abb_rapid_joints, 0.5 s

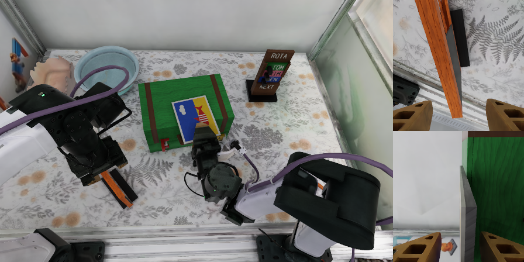R joints 59 104 25 80 50 89, 298 -50 158, 99 17 0, 0 1 -100, 32. L joints -33 79 72 -83 2 -64, 180 178 170, -5 -4 -100, 52 -85 1, 46. Camera -5 1 702, 48 -7 -88, -4 -100 6
T_ROB_R: MoveAbsJ [59.4,103.7,25.2,79.7,50.2,89.2], vmax, fine, tool0;
T_ROB_R: g_MoveTo 32.1;
T_ROB_L: MoveAbsJ [-33.1,79.2,71.9,-83.4,2.1,-64.3], vmax, fine, tool0;
T_ROB_L: g_MoveTo 46.4;

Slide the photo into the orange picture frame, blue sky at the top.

T_ROB_R: MoveAbsJ [59.4,103.7,25.1,79.7,50.2,89.2], vmax, fine, tool0;
T_ROB_R: g_MoveTo 32.2;
T_ROB_L: MoveAbsJ [-33.1,76.7,70.3,-83.1,-1.0,-72.5], vmax, fine, tool0;
T_ROB_L: g_MoveTo 45.9;
